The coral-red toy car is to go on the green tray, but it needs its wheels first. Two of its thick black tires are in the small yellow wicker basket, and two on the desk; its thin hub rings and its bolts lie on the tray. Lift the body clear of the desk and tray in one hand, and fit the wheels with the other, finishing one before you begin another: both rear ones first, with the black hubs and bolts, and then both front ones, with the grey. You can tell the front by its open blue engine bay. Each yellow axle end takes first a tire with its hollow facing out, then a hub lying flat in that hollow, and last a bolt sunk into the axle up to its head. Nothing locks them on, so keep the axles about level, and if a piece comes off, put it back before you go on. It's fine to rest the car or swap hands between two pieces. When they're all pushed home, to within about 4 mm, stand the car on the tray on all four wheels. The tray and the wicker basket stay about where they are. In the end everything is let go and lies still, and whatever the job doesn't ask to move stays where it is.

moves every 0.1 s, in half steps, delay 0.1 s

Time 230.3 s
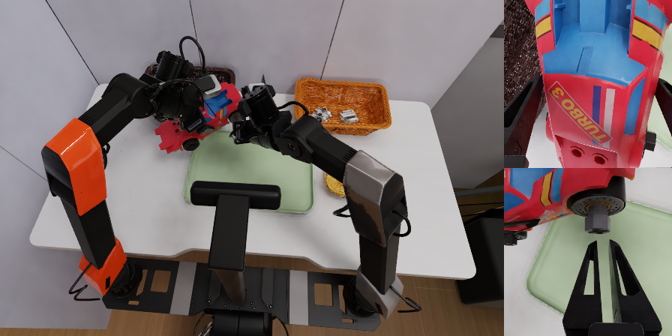C561 R494653365461567563592523532007 L470653375535580549547530417090

R498498496
R498496496
R498498498
R496502506
R495502512
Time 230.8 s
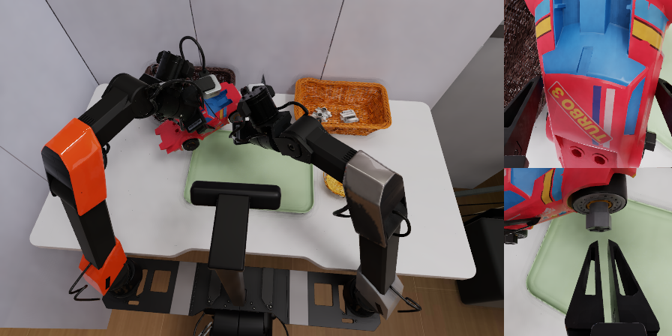C561 R493652365461567563592524532007 L470653375535580549547530417090

R495504514
R495508514
R495510516
R495506516
R497506516
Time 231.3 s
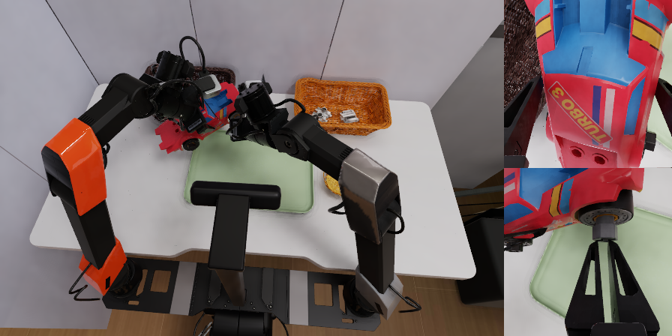C561 R491652367460566564592524532007 L470653375535580549547530417090

R499506512
R500506506
R502504504
R502504504
R502504504
R502504504
R502504504
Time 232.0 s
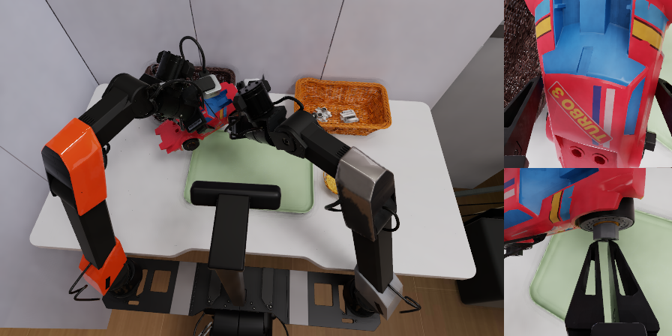C561 R491652368460566563592524532007 L470653375535580549547530417090

R502504504
R502504504
hold
hold
hold
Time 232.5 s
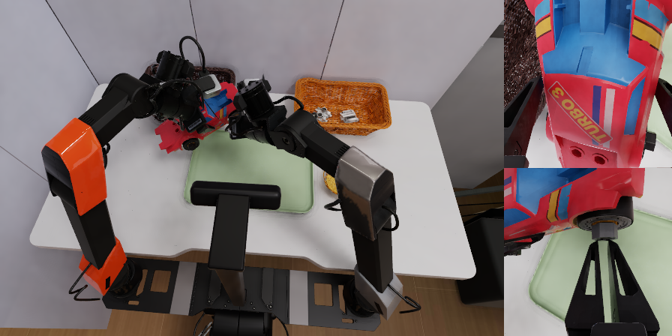C561 R491653368460567563592524532007 L470653376535579549548530417090

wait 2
R502498494
R501496488
R513494479
R524494472
R548492471502498498540
R568490474502496496540
R561488480502498498540
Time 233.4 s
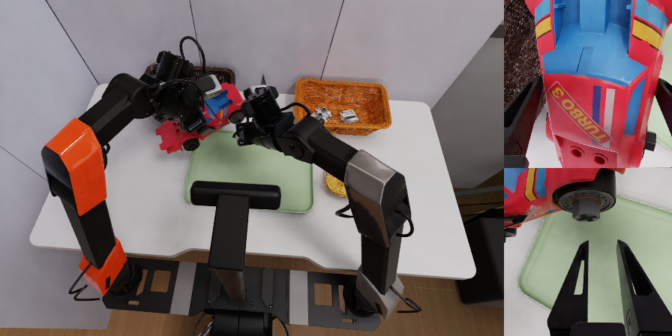C561 R500656364462569562592520533041 L471653375536580549547530417090

R559488482502500498540 L506508498498500504490
R563494482502498496540 L514516493
R573498485502498496524 L519520491498502506490
R573496483502498496508 L521526489499502508490
R575496481502500496500 L525530484497502510490
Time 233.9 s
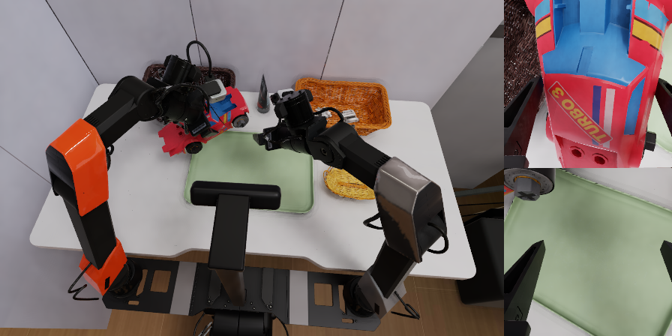C561 R514656363465571562593516534093 L473655373534581548545531416090

R573498479502498496500 L529532482495502510490
R573500479504498496500 L533536482495504512490
R573500479504500496500 L539536482495504514490
R571502478504500496500 L541536479495504514490
R569502478504500496500 L543538479497504514490
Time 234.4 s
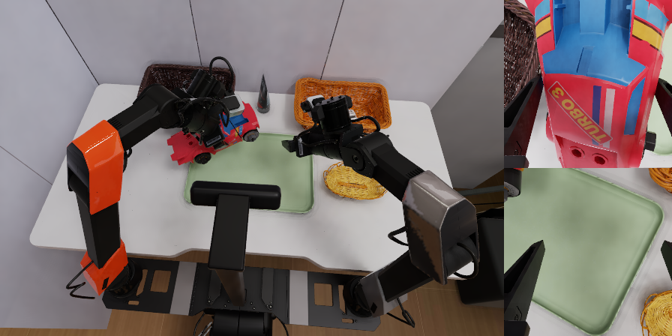C561 R534659359469572562593510536093 L482663368526586544539532414090

R571504476504500496500 L541542479495502516490
R569504478504500496500 L541542477495504516490
R569506476506502496500 L541542479495504514490
R568508474506502496500 L541544477495504516490
R565508474504502496500 L539540480495504516490
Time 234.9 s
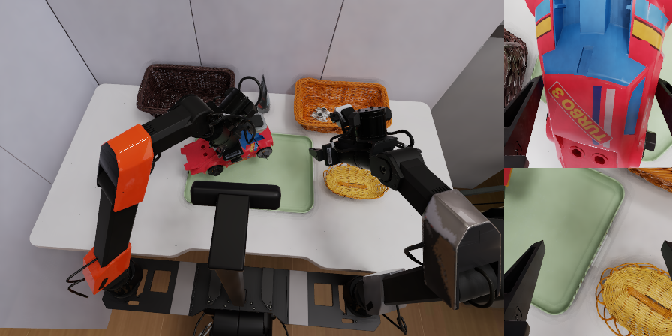C561 R552662355472572563593504536093 L491672362517590540533533412090

R559506476504502496500 L541544477495504516490
R553506479506500496500 L539544480497502516490
R531502484 L525534486497502510490
R509498489 L519528491497502508490
R496494494 L517524489499502510490
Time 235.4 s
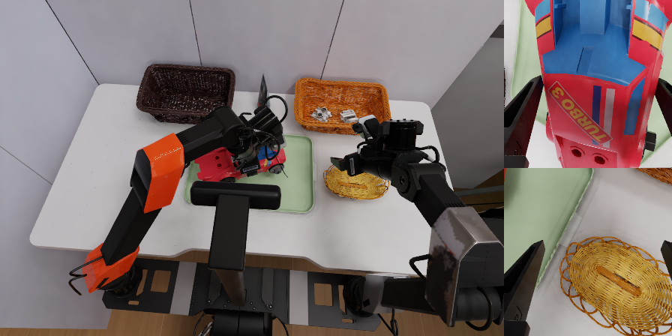C561 R562664352475572565594500535093 L499679357509593537527533410090

R496496496 L514518495500500508490
R496496496 L508520496
R496496496 L496518504
R496498496 L494520504
L492520502
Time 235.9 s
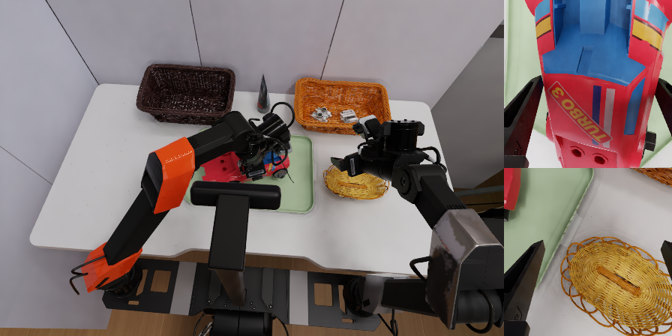C561 R562664351475571566593500536093 L502684356508593537525534409090

L492516502
L490514503
L492514502
L492510502
L492510502
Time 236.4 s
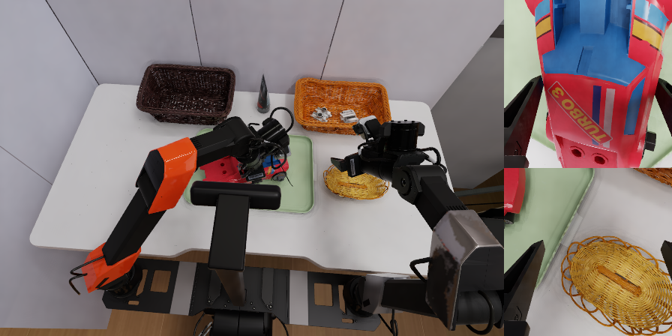C561 R562664351475571566593500536093 L502687356507593536526534409090

L494510504
L492510502
L492508502
L492504502500500502514
L492504502
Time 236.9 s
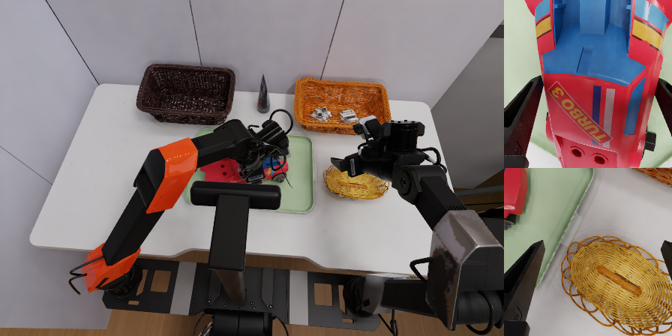C561 R562664351475571566593500536093 L502689356508593537526534409090

L492502502
L492508500
L492512500496498506500
L492510500
L498506502
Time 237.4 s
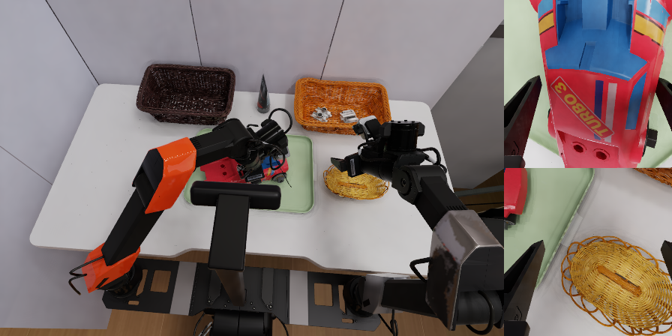C561 R562664351475571566593500536093 L501688356507593537526534409093

hold
hold
hold
L502494498
L502488494
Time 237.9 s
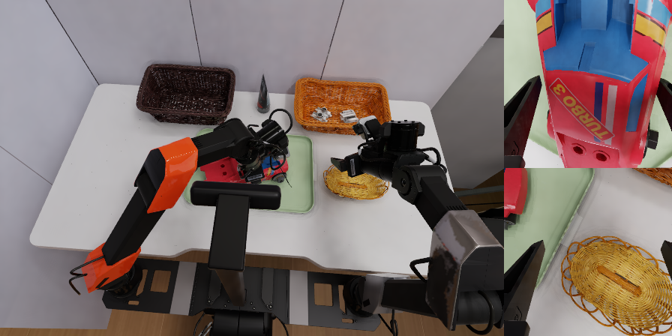C561 R562664351475571566593500536093 L501688356506593536526534409093

L505476490500502498500
L507464486
L507458490499502488500
L508458494497504480500
L500464498492504472500
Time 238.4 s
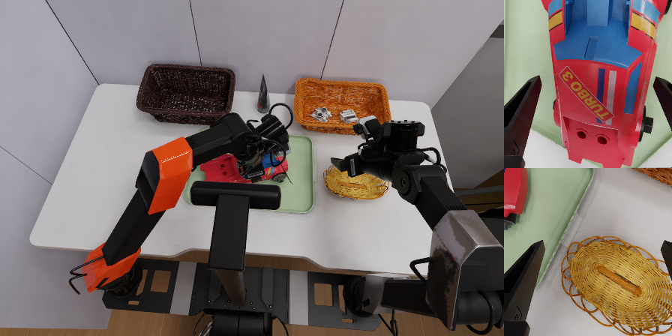C561 R562664351475571566593500536093 L502681354512593535527531409093

L496466504492504466500
L490470507492506466500
L490468505492506466500
L492470504492506466500
L492470504492506464500
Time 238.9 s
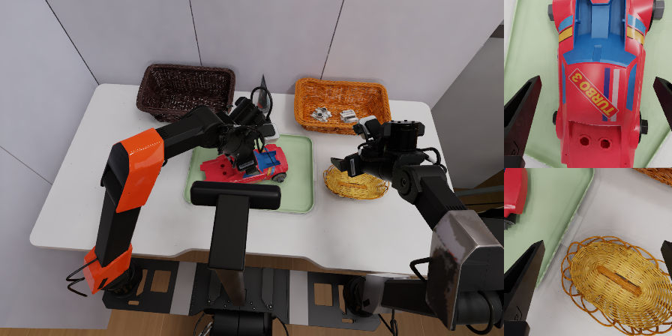C561 R562664351475571566593500536093 L502675356541587527529515405093

L492474504490506467500
L492474506492504468500
L494478504494504472500
L494484500495504478500
L496492498495502490500
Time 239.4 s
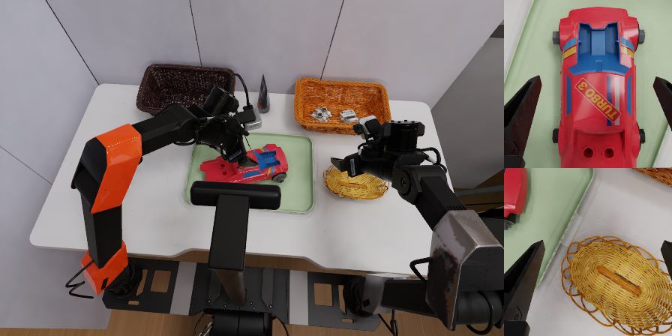C561 R562664351475571566593500536093 L501669358563575519527501404093

L498498498
L502500496
L502498496
L502498496
L502498496
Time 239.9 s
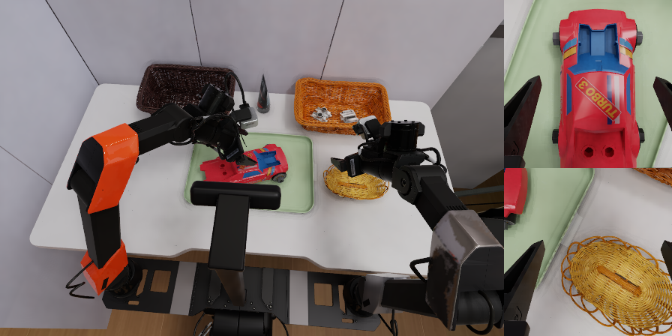C561 R562664351475571566593500536093 L501669358564575518527500404093

hold
hold
hold
hold
hold
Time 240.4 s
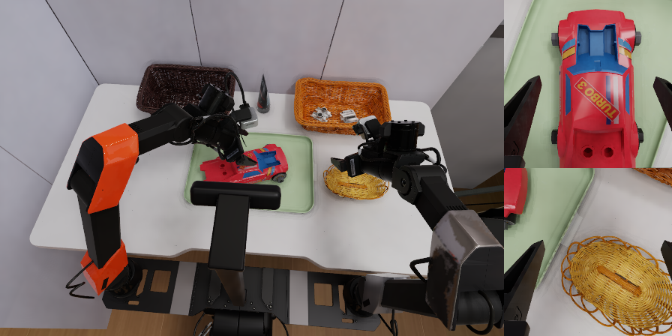C561 R562664351475571566593500536093 L501669358564575518527500404093

hold
hold
hold
hold
hold
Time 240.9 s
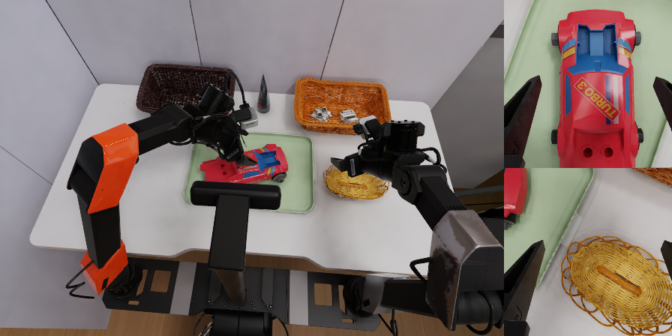C561 R562664351475571566593500536093 L501669358564575518527500404093

hold
hold
hold
hold
hold
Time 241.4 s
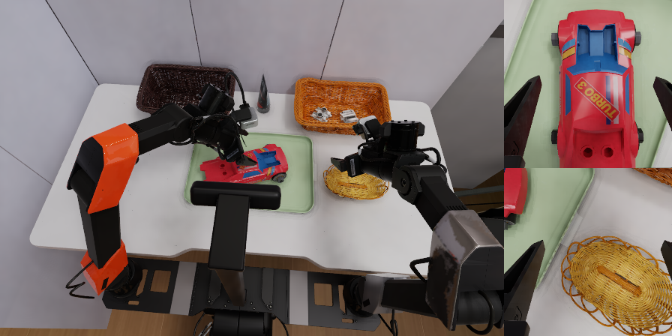C561 R562664351475571566593500536093 L501669358564575518527500404093

done
